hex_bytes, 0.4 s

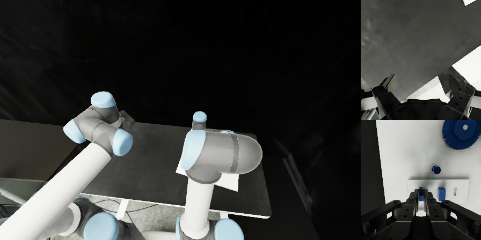R 128 915 651, 0 100 0, 95 0 -30, 8. L -273 657 472, 0 100 3, 71 2 -70, 85. Camera 964, 2 71 70, 100 -3 0

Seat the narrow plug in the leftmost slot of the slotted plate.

8037FD838800800800FEE800800800800800800004
